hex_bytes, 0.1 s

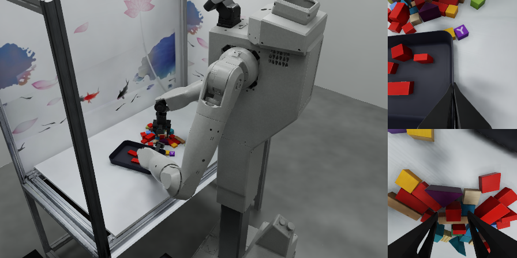R -187 1274 1795, 0 100 0, -100 0 4, 56. L -196 1280 1536, 17 78 60, 91 12 -41, 3. Base. Camera 1311, 0 56 83, 100 0 0

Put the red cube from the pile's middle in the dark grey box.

801809814800800800664800800800800800800FFF800800800
